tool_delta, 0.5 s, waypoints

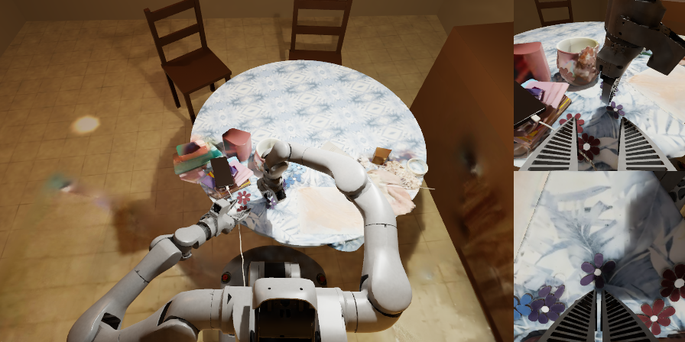R 16 1225 666, -7 99 15, -90 0 -44, 6. L -91 1121 561, 48 58 66, 81 0 -59, 59. Camera 1264, -2 84 55, 100 3 0

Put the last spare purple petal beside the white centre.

R483490497511508588517 L500500500499500501501
